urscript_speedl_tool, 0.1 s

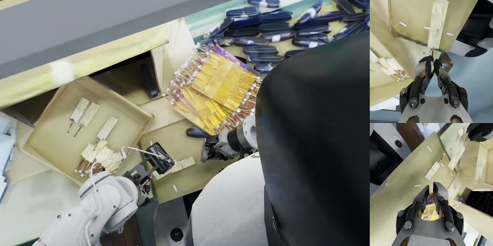R 52 1013 90, -64 73 -24, -76 -54 38, 9. L -107 991 9, 18 98 13, 65 -2 -76, 2. Camera 1076, 0 99 17, 100 0 0

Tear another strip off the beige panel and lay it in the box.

speedl(in_tool([0.001, -0.004, -0.047, 0.00, 0.00, 0.00]), a=5) # right
rq_move(235) # right
speedl(in_tool([-0.017, -0.116, -0.076, 0.04, -0.03, -0.34]), a=5) # left
rq_move(255) # left
